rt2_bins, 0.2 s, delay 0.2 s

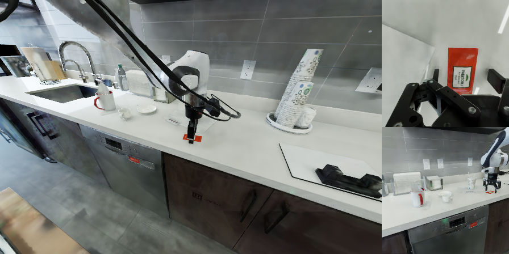R 597 -288 7, 0 0 -100, -97 -25 0, 82. Camera 162 -456 359, 78 32 -53, 40 -91 4

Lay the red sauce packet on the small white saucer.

0 128 128 128 128 128 128 15
